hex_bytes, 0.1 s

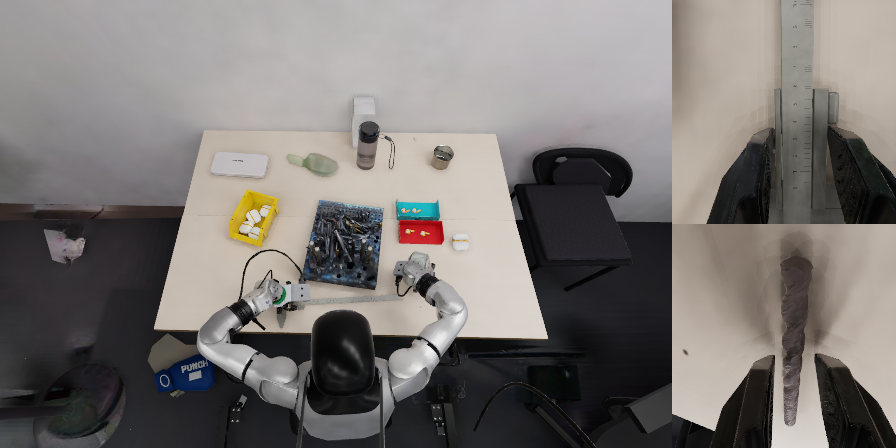R 276 1059 313, 28 95 -13, 41 0 91, 22. L -136 1063 263, 37 93 2, 5 0 -100, 29. Camera 1076, -1 89 45, 100 1 0

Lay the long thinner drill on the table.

8057DC79081085C7BE958800800800800800800FFF
